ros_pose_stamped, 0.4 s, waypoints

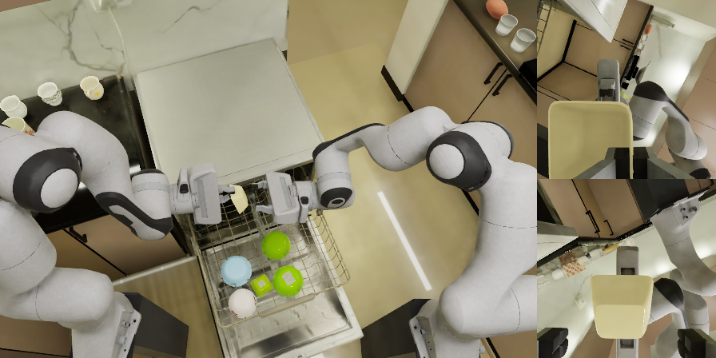R 326 56 133, -11 98 16, -89 -17 43, 78. L 323 129 163, 17 -98 -7, 43 1 90, 2. Camera -155 1 1207, 45 2 -89, 3 -100 -1
right_pose: {position: {x: 0.3260, y: 0.0559, z: 0.1329}, orientation: {x: -0.376, y: 0.530, z: 0.664, w: 0.369}}
right_gripper: {position: 0.0780}
left_pose: {position: {x: 0.3232, y: 0.1287, z: 0.1631}, orientation: {x: 0.696, y: 0.221, z: -0.089, w: 0.677}}
left_gripper: {position: 0.0018}

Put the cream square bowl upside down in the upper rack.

right_pose: {position: {x: 0.3236, y: 0.1018, z: 0.1354}, orientation: {x: -0.370, y: 0.528, z: 0.667, w: 0.373}}
right_gripper: {position: 0.0779}
left_pose: {position: {x: 0.3233, y: 0.1288, z: 0.1631}, orientation: {x: 0.696, y: 0.221, z: -0.089, w: 0.677}}
left_gripper: {position: 0.0000}
